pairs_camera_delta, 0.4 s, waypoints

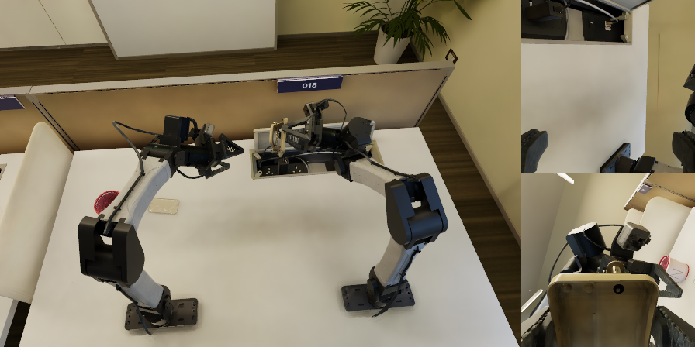R 67 -112 837, -99 -12 -6, -9 22 97, 52. L -82 -43 888, 81 3 58, 53 -45 -72, 78. Camera 969, -1 -53 -84

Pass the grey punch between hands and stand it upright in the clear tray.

R: position x=+0 y=+0 z=+0 grip=-41 | L: position x=+53 y=-42 z=-48 rotation rx=+8.8 ry=+22.5 rz=+7.1 grip=+1
